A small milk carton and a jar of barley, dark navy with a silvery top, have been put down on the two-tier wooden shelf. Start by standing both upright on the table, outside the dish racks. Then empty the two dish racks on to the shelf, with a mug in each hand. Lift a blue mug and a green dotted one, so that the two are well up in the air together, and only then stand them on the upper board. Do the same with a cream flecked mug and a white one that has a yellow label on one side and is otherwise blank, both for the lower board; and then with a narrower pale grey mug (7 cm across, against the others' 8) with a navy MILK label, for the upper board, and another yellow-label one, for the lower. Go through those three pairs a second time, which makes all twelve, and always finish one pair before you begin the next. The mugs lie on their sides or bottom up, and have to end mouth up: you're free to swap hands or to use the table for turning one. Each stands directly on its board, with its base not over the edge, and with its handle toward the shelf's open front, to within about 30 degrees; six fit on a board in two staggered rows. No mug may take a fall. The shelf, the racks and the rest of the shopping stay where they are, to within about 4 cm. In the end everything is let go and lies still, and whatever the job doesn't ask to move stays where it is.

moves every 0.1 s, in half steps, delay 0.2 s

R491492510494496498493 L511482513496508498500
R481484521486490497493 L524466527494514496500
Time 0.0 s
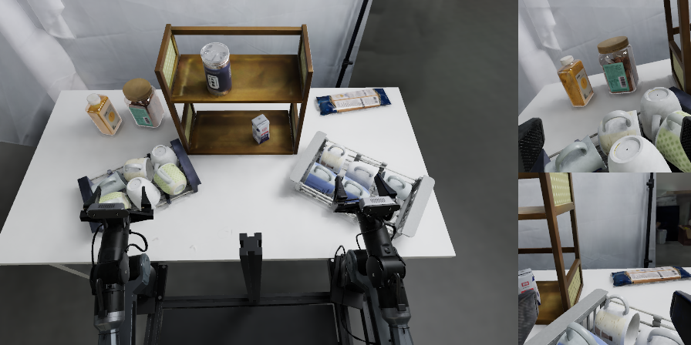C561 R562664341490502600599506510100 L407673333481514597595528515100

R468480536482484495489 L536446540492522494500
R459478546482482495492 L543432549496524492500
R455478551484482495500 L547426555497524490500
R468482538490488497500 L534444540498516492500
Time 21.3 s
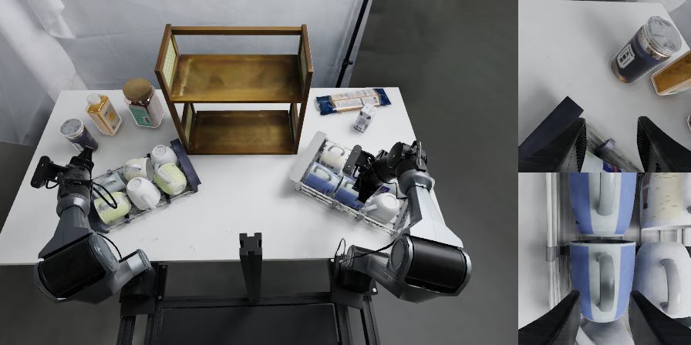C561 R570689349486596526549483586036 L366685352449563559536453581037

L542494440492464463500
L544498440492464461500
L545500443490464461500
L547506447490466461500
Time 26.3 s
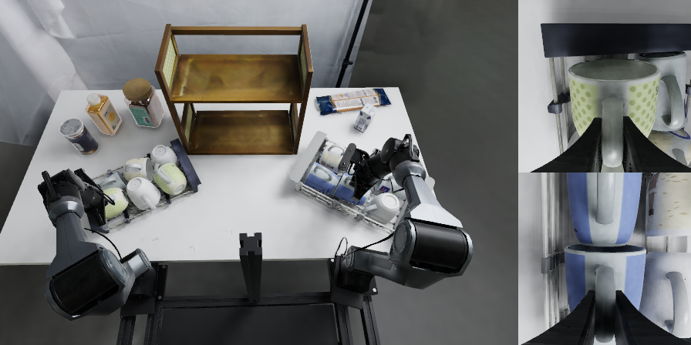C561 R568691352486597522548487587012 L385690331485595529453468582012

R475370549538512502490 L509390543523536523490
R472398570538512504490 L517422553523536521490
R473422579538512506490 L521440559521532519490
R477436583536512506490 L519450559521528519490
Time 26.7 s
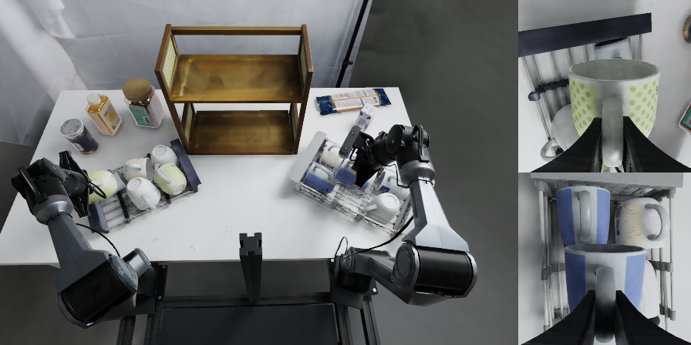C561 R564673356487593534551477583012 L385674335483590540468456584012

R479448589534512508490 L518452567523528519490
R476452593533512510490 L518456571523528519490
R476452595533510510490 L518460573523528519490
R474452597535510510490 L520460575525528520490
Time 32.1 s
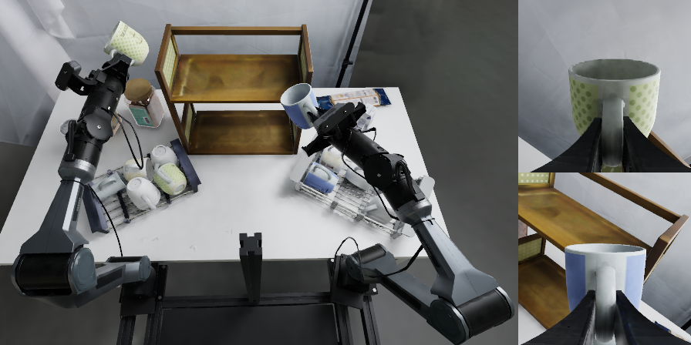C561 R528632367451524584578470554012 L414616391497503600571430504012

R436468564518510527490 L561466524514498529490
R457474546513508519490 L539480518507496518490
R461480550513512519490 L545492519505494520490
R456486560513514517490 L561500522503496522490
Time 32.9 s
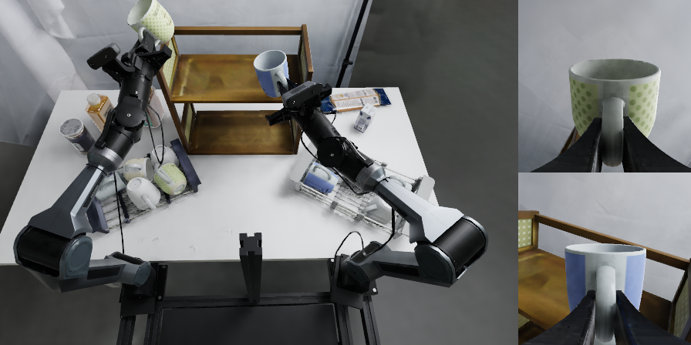C561 R510626386456501590588483543012 L433607397498488599588453496012

R462504574513518521490 L568550528492486534490
R468506572513518521490 L564560530488484533490
R477506557511514517490 L548556527488486529490
R483508547511510513490 L536564530488484529490
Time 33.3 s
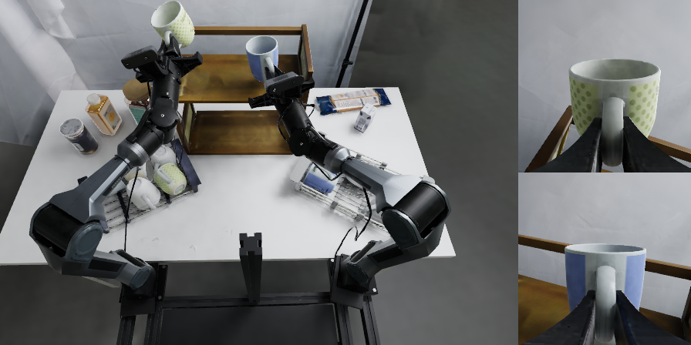C561 R503628399467492594594491532012 L445613400493489599595469503012

R487510543509508511490 L526572534486482531490
R490506533508506508490 L520558529490486525490
R492510528508504504490 L510558529489490521490
R496512526510502503490 L502554530491490517490
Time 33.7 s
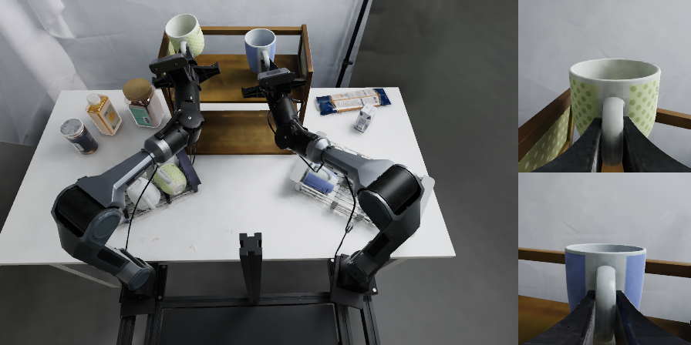C561 R501630407474487596597498526012 L450623405484494598598485515012

R499508518510502503490 L501540524493494514490
R495510510508500500490 L497538522495494512490
R494510504508500500490 L495536520495496512490
R494506502508500498490 L497528516497498510490
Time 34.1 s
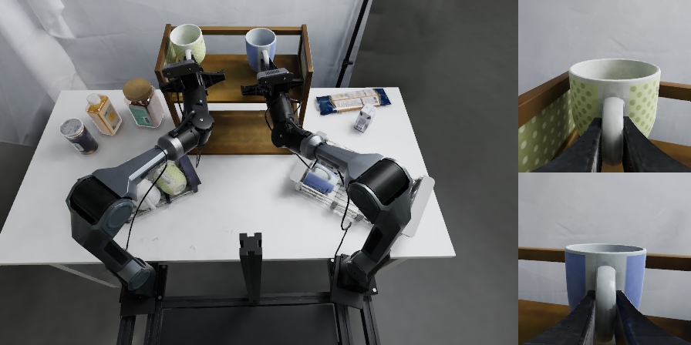C561 R501633411477485596597500523012 L450631408478497598597493522012

R494510500506500498490 L499530512495500510490
R494514498 L501532510496500508490
R494512498 L504530508496502506490
R492514496504498496490 L504532508498502506490
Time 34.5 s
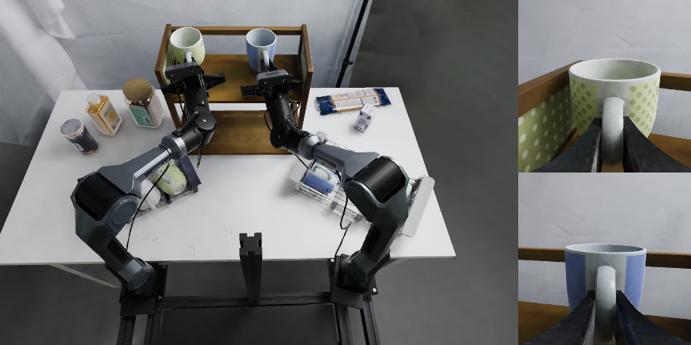C561 R501634412478483596597501522012 L449633409476497597597496524012

R492514496504496496490 L504530508498502506490
R492516498502496496490 L504530508498502506490
R490518497 L506528508498504506490
R492516498 L506528508496504504490
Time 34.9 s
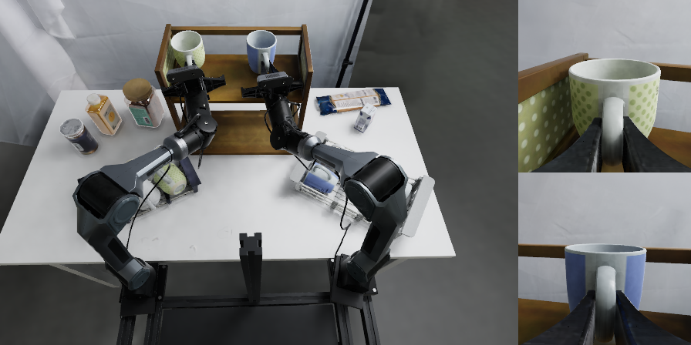C561 R501636412478483596597501523012 L449636409475497597597497525012

R494512498 L506528508496504504490
R494510498 L504524506496502506490
R494510498 L504522506496502506490
R494510498 L504518506496502506490
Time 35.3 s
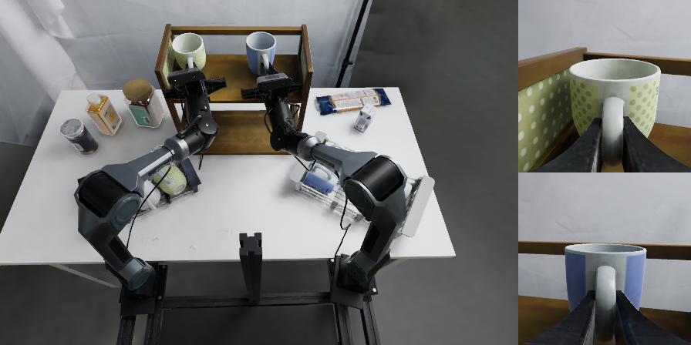C561 R501637412478484596597501523012 L449638409476497597597496524012

R494510498 L504516506496502506490
R494508500 L502516506496502506490
R494508500 L502516506496502506490
R496506500 L504514506496504504490
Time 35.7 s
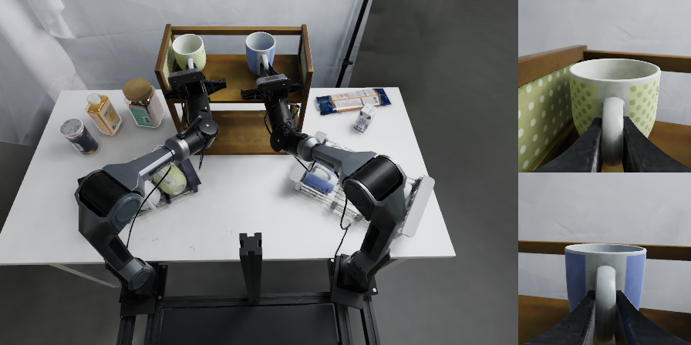C561 R501637411477483596597500523012 L449639410476497597597497524012

R498506500 L504510504
R498506500 L504508504
R498506500 L504508502
R498504500 L504508502
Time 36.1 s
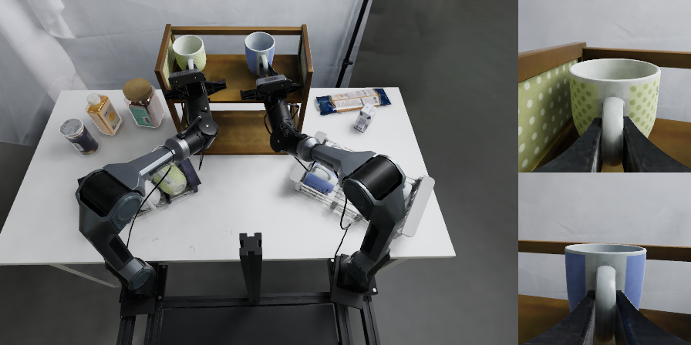C561 R500637411477482596597499524012 L449639410476498597597498524012

R498504500 L504506500
R500504500 L504506500
L504506500
L504506500
L502506500
L502506500
L502504500
L502504500
L500504500
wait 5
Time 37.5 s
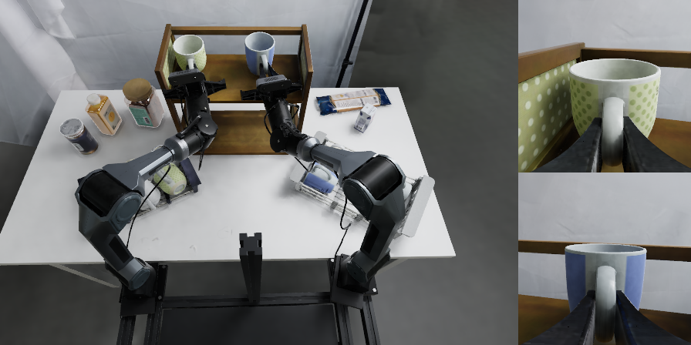C561 R500637411477482596597499524012 L449639410477498597597499523012

R498502500498500498534 L500504500500498500535
R498502500498500498534 L500502500500498500535
R500502500498500500526 L500502500500500500527
R500502500498500500507 L498498500502498500507
L498496500
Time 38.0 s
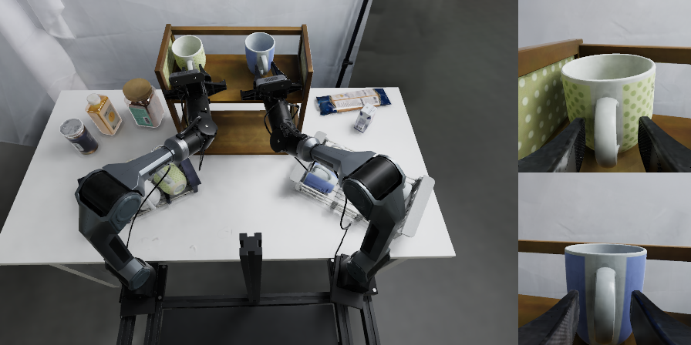C561 R500637411477482596597499524041 L449640410477499597597499523042

L498496500
L498494500
R505508482 L503500482
R510516465496500500500 L508506466500500502500
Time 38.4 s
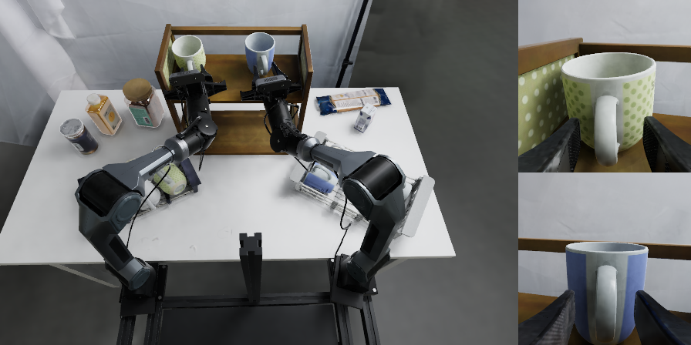C561 R500638411476483596597499524045 L449641410477499597597499523045

R518518441492500508500 L509506442498506508500
R524512427489500517500 L508498424497510512500
R524504435493500520500 L504492432499510512500
R531504442488498529500 L498492436499514522500
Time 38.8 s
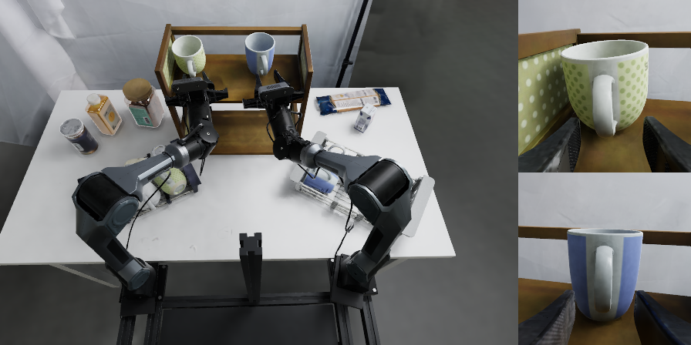C561 R502641405476487596597500524045 L451644405479501598598503521045

R537506442482498537500 L490496435496520532500
R543510446477498543500 L488504437496524540500
R543514452473498545500 L489510443494528542500
R542522462471498544500 L487518451491528544500
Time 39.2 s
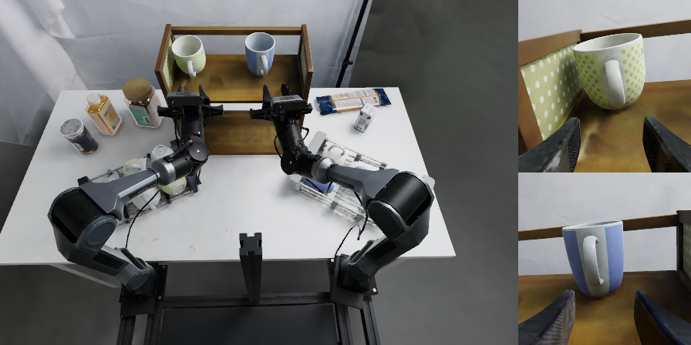C561 R508642395478491597596516524045 L449644394487501599598515513045

R540526468471498546500 L483522457491526544500
R541530478471500544494 L482526459491526544494
R543532485471502544494 L482528461491526544494
R549532491471504544493 L482532463491524544493
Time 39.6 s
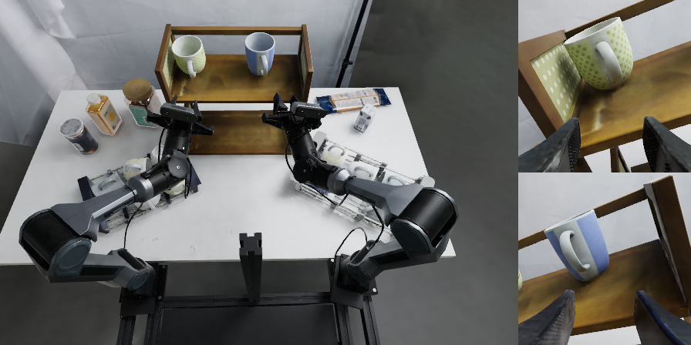C561 R515644388478500598589542520044 L446647386501505600592538498044

R548534495469506544500 L482534463491524544500
R548536497469506542500 L482534463489522545500
R548536499469506542500 L484536461489522545500
R548538501468508540500 L484536461489522545500
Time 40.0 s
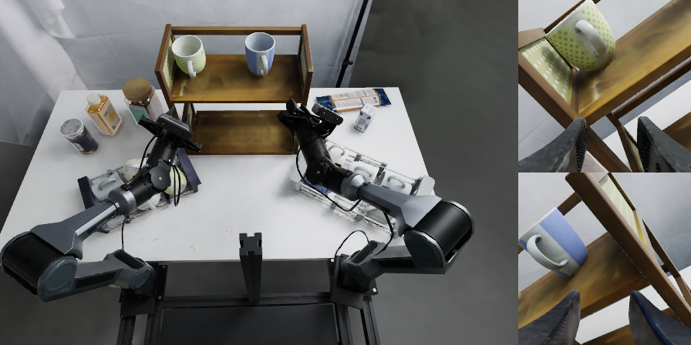C561 R523649386480511597576565508037 L443653380512512599580558484037

R546538501468508540500 L484538461489520545500
R544538501468510540500 L484538459487520545500
R546540501468510540500 L484538459487518545500
R546540501468510538500 L485538457485518545500
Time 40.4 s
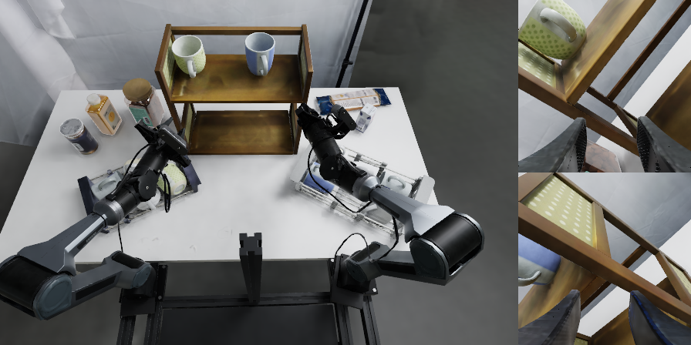C561 R531655386481523595559580492037 L440659374519522596560575471037

R544540501466512538500 L483538457485518545500
R542538498466510536500 L483538457485516545500
R540536500466512536500 L483538457485516545500
R540530500466512538500 L485538455485516545500
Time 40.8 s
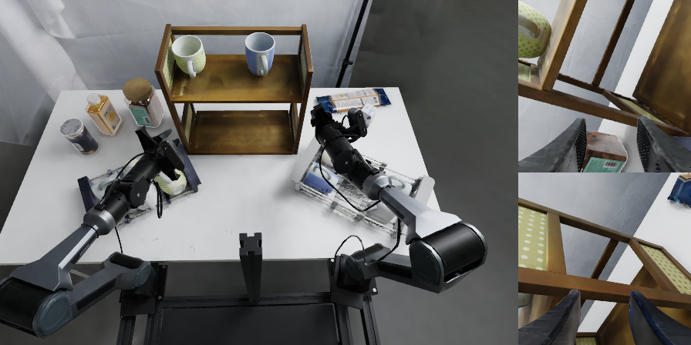C561 R539661386481537591540587473037 L437665367522534591537584460037

R538526500468514536500 L485540455483514545500
R536528500466514534500 L483540455483514545500
R536528500464514534500 L481542455483512545500
R538532500462514532500 L481540455483510545500
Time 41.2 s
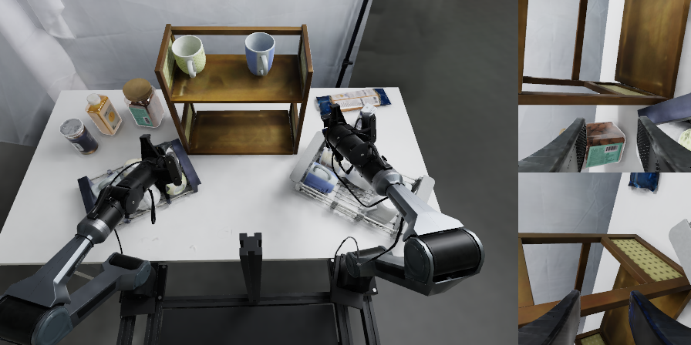C561 R546667385479550584520587454037 L435671360521546586511586451037

R538538498460512530500 L483540455483510545500
R534538498458512530500 L481540455483510545500
R534538496458512530500 L479542457483510545500
R534538496458514530500 L477542457483508545500
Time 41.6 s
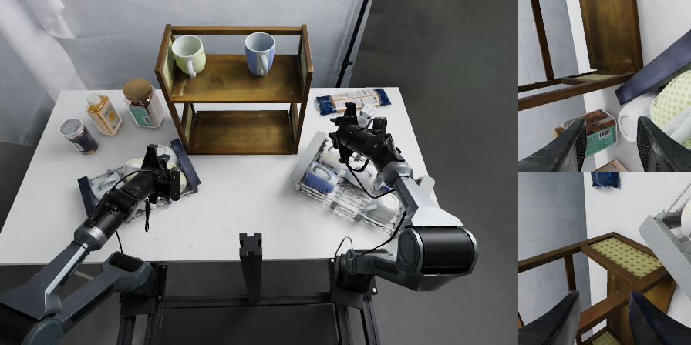C561 R552671385476561575499577437037 L432677354514558580484581443037

R534538494458514530500 L475542456483508545500
R532538494458514528500 L473542456483506545500
R532538494456512527500 L472542458483506545500
R530538494456512527500 L472542458485506545500
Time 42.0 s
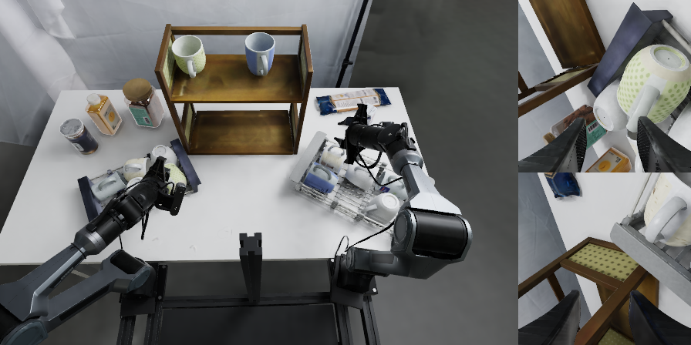C561 R558676384470572563482560422037 L430684347503568573461568438037

R529540492456512529500 L470544460485504547500
R525540491454512529500 L468544462485504547500
R523540491454512529500 L468544462485502549500
R518542493454512527500 L466544464485502549500
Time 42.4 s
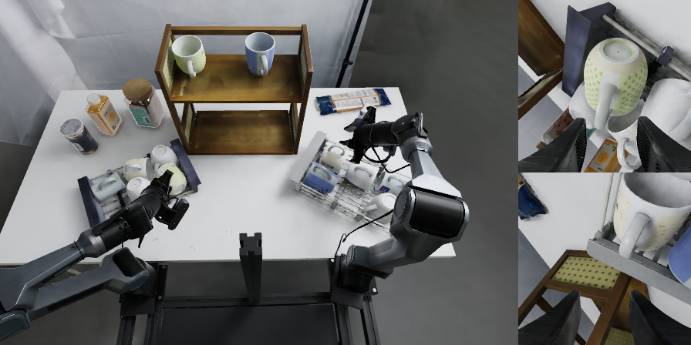C561 R562680383462579548469538413037 L427690340491573568443552437037

R514540493458510526500 L468538466489500547500
R510532495469508520500 L473528476492500536500
R506526496475506515500 L475522480494500530500
R504520498481504511500 L477518485496500528500
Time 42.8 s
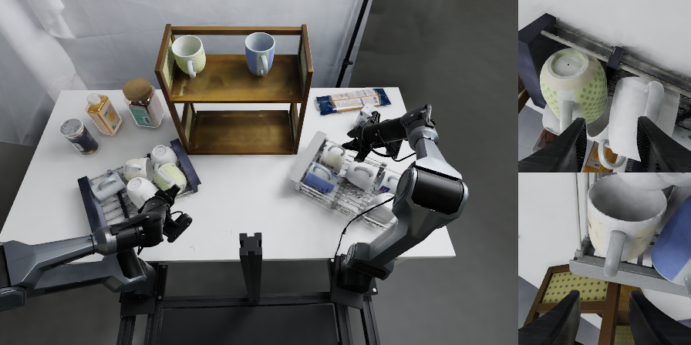C561 R565686382453582533460514409037 L424697334475574562430531435037

R502518498483504509500 L477516487496498528500
R502516498486504507500 L479514489497498524500
R502516498488504507500 L481510491499498520500
R502512498490502503500 L480508493499498520500
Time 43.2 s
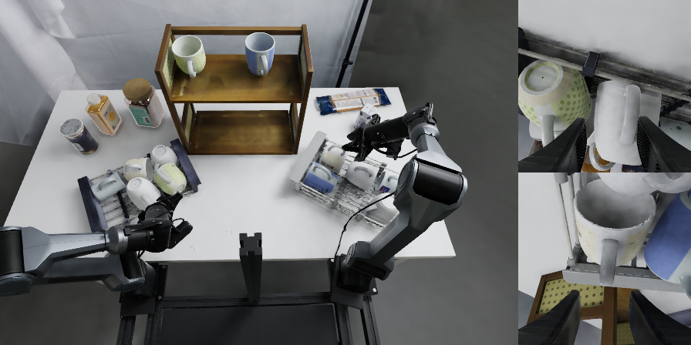C561 R565688382449582527458504409037 L422701332466573560426519435037

R502510498492502504500 L480508493499498522500
R502508498494502502500 L478510493499500522500
R502508498494500502500 L480506495499500518500
R502508498494500502500 L484500497501498512500
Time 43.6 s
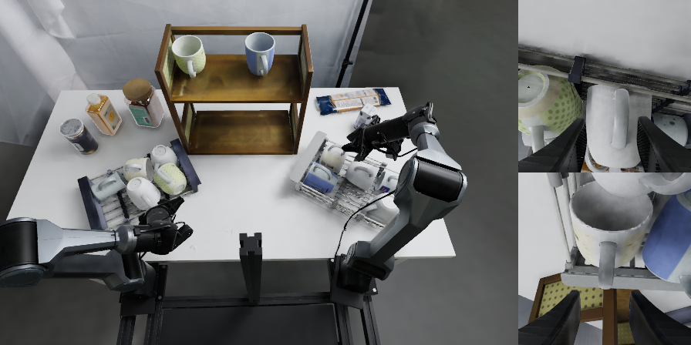C561 R566688382448582526457501410037 L421703330461571558425512435037

R502508498 L488496499502498508500
R502504498 L488496499502498506500
L488496499502498506500
L488496499502498506500
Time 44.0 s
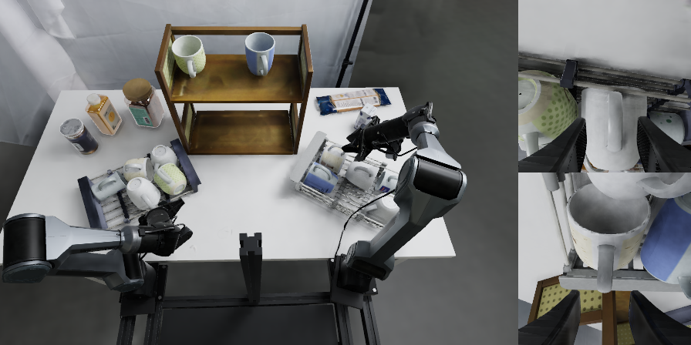C561 R566689381448582524457499410037 L420704330458570558424508435037

L490496499502498506500
L492498500
L496498502
hold
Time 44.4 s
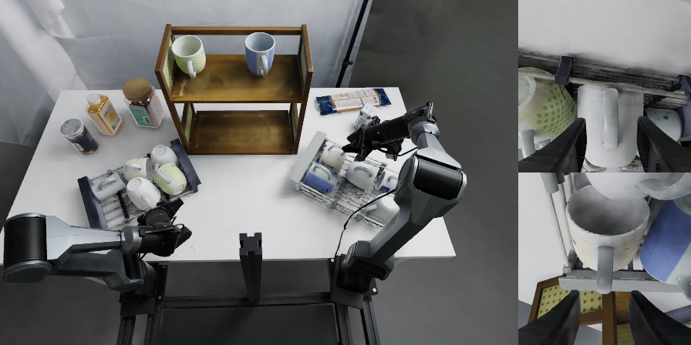C561 R566689381448582523457498410037 L419703330456569558425507435037

hold
hold
hold
R492518506498502502500 L491512512500500502500
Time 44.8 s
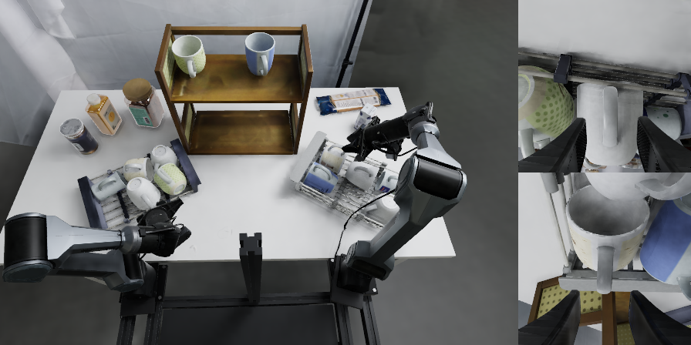C561 R566689381448582523457498410037 L419703330456568558424507435037

R483534511494502504500 L485524523502502504500
R477542515494502504500 L482534531
R471544514496502504500 L488536531500504500500
R471534514 L492532526
R475528511 L495528520
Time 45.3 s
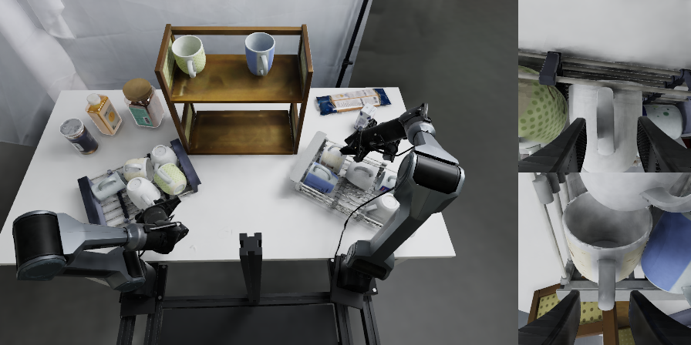C561 R565694382447582521457495410037 L415706333452566559424504435037

R482518507 L499518512
R488510505 L504512506
R490504503502500502463 L506508500498500494464
R490502501502500502463 L506506498498500496464
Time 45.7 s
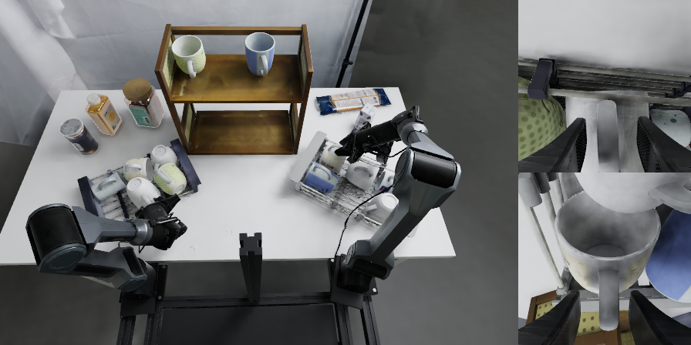C561 R562698384447582520456493411037 L413710336452565559424503435037

R492502502502500502478 L506506498498500496478
R492502502502500500488 L506506498498500496488
R492502502502500500488 L504506498498500496488
R494502502500500500488 L504506498498500496488
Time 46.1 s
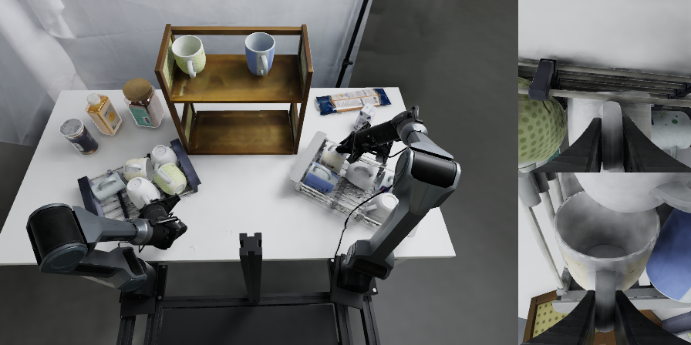C561 R562698384446582521455493411013 L413710337453565559424503435012

R494482500500500502490 L504488498
R494460500502502502490 L504472498498498498490
R498424496506504500490 L500438496496496494490
R500388494510506499490 L494410494498492492490
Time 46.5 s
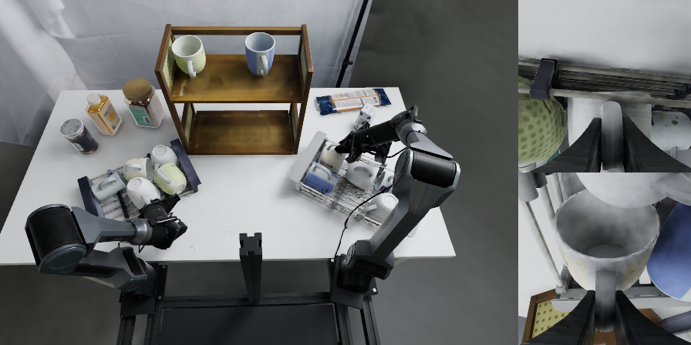C561 R561698384446582521455493411013 L414709336453566559424504435012

R502352498523506491490 L485388489501492484490
R502336504533504486490 L473384482499494478490
R491344517537496480490 L475394477502500468490
R482356529539488476490 L484406473504506462490
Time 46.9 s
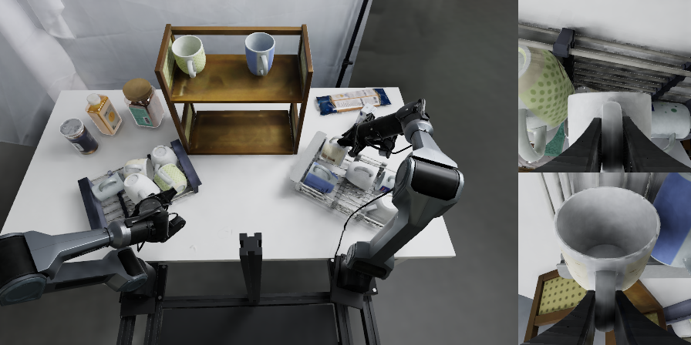C561 R561684384448581527453500412013 L415698335460572556426511434012

R480386533535486478490 L496418468506508458490
R482408531529486482490 L508424464509508456490
R493438518519492489490 L518432463510508459490
R500456508512496493490 L524440465512508465490
